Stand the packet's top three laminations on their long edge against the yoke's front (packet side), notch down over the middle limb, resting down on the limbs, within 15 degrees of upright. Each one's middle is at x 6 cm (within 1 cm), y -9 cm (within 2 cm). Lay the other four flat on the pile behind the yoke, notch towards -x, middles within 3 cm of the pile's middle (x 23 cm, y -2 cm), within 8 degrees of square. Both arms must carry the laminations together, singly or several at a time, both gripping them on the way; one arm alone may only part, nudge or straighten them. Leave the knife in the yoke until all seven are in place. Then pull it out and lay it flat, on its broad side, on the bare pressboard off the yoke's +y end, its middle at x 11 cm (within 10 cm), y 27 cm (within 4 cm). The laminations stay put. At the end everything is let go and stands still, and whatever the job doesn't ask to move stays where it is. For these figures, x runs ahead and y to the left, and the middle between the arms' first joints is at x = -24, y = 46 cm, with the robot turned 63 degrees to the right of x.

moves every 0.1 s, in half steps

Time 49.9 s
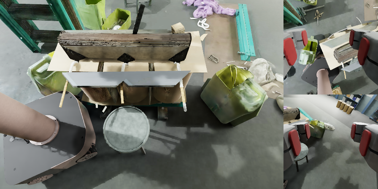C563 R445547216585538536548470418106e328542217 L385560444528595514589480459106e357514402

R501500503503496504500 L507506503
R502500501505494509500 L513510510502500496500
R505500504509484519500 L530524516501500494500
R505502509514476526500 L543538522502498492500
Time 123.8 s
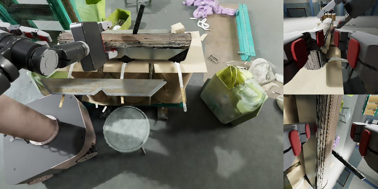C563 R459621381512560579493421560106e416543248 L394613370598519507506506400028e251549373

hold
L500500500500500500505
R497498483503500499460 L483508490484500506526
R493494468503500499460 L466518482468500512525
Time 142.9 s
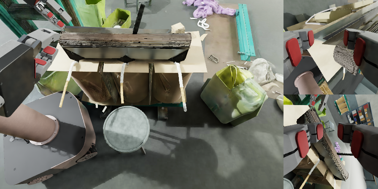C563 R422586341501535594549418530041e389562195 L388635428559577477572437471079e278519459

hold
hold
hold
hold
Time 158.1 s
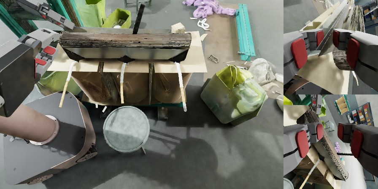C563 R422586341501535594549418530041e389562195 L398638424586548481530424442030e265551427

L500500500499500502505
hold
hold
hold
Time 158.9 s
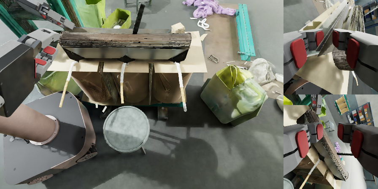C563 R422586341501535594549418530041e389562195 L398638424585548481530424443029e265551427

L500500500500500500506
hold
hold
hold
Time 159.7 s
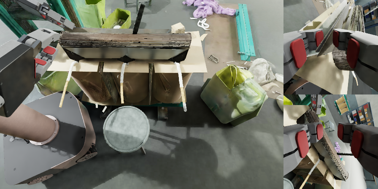C563 R422586341501535594549418530041e389562195 L398638424585548481530424443029e265551427

L500502500500500500505
hold
hold
hold
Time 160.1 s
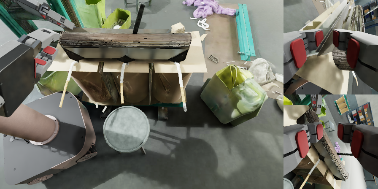C563 R422586341501535594549418530041e389562195 L398638424585548480530424443027e265551427

hold
hold
hold
hold
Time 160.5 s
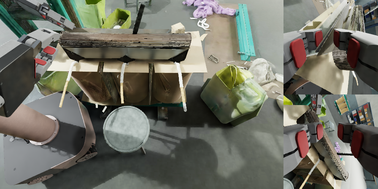C563 R422586341501535594549418530041e389562195 L398638424585548480530424443029e265551427

hold
hold
hold
hold
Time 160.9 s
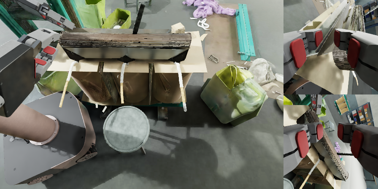C563 R422586341501535594549418530041e389562195 L398638424585549480530424443030e265551427

hold
hold
hold
hold
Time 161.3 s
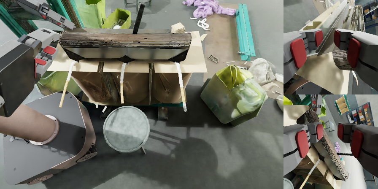C563 R422586341501535594549418530041e389562195 L398638424585549480530424443032e265551427

hold
hold
hold
hold
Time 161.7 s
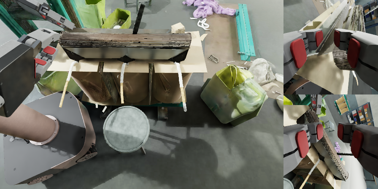C563 R422586341501535594549418530041e389562195 L398638424585549480530424443031e265551427

hold
hold
L500498500500500500480
L500500500500500500481
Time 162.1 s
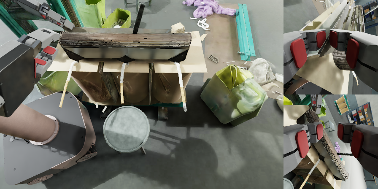C563 R422586341501535594549418530041e389562195 L398638424585548480530424442012e265551427

hold
hold
hold
hold
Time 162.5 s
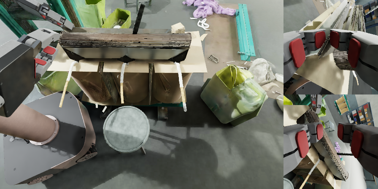C563 R422586341501535594549418530041e389562195 L398638424585549481530424442011e265551427

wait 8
L500498500
L501496503
L501494503
L502490505499502502500
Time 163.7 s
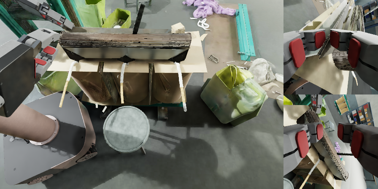C563 R422586341501535594549418530041e389562195 L398638424585548481530424443011e265551427

L504486511500502504500
L506484511502502505500
L505484509
L503488508501504503500
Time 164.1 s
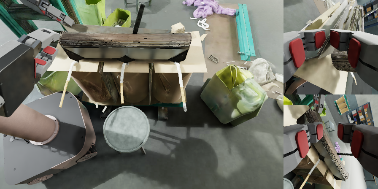C563 R422586341501535594549418530041e389562195 L399634426583551479532425442011e265547433

L502490505
L503494504
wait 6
L499498502
L499496502499500502500
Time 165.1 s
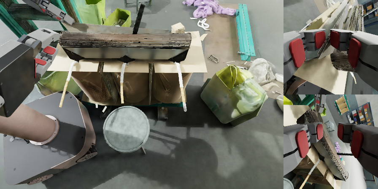C563 R422586341501535594549418530041e389562195 L399633427583552478532425442011e266545436

L500494504496500503500
L501490507496502505500
L501488512497502507500
L503484512496500509500
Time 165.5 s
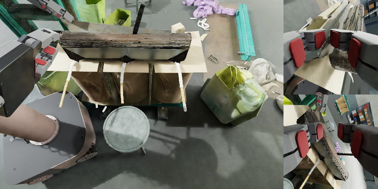C563 R422586341501535594549418530041e389562195 L400631429580555476535425444011e268541441

L503484512494500508500
L501486512492502507500
L501492512489500508500
L501496512488498507500
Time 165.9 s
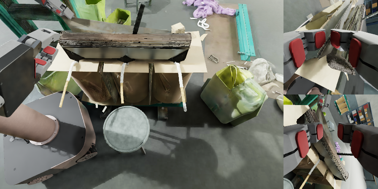C563 R422586341501535594549418530041e389562195 L401628431577557472539423450011e272534449

L500498509488498507500
L499500506486498507500
L499502506485498508500
L498502508485498508500
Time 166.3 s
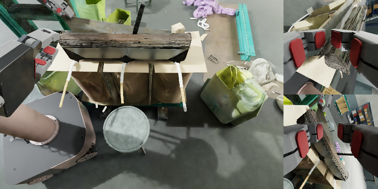C563 R422586341501535594549418530041e389562195 L400628432574558467544420459011e278531453

L497502505486498507500
L499502506489496506500
L500500504491498505500
L500500504491500505500
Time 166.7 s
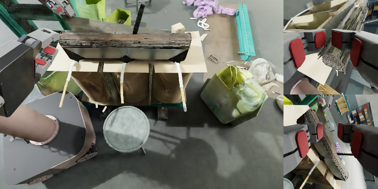C563 R422586341501535594549418530041e389562195 L400628432572558463548419467011e282529455

L500500504
hold
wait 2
L496500500
L493502501
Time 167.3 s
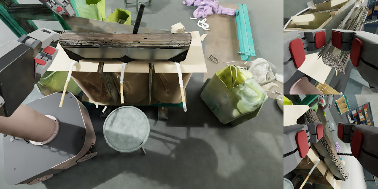C563 R422586341501535594549418530041e389562195 L400628433572558462548419468011e283528455

L488504501
L486502502
L486506502
L488510503500498500500
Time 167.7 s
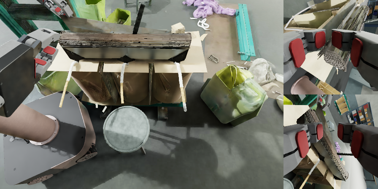C563 R422586341501535594549418530041e389562195 L397629433572558462548419467011e282529455

L492518503498496499500
L494524504
L496526505498496499500
L497528505496496498500
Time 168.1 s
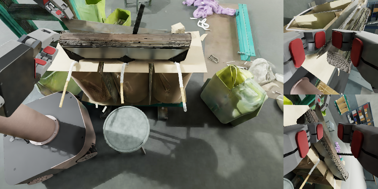C563 R422586341501535594549418530041e389562195 L396634434574557463548418470011e282533453

L500526504496496498500
L500524504498496499500
L498520504498496499500
L498518504498496499500
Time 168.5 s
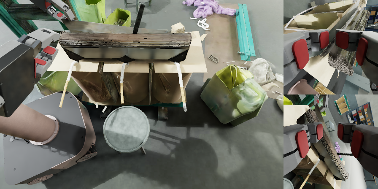C563 R422586341501535594549418530041e389562195 L396638435576555464548416474009e284537450

L498516504
L499512502498498499500
L499508502
L499504502
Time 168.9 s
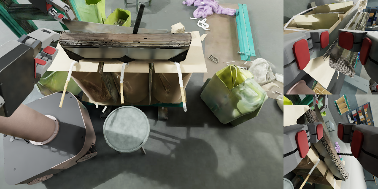C563 R422586341501535594549418530041e389562195 L397640435577553464548415476011e285539448

hold
hold
hold
hold
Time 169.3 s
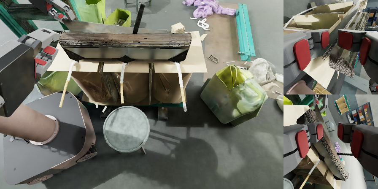C563 R422586341501535594549418530041e389562195 L397640435577553464548415476012e285539448

hold
hold
hold
hold
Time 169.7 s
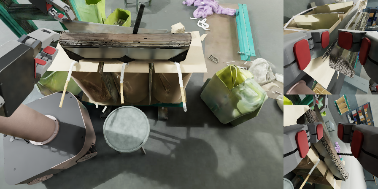C563 R422586341501535594549418530041e389562195 L397640435577553464548416476012e285539448

hold
hold
hold
hold
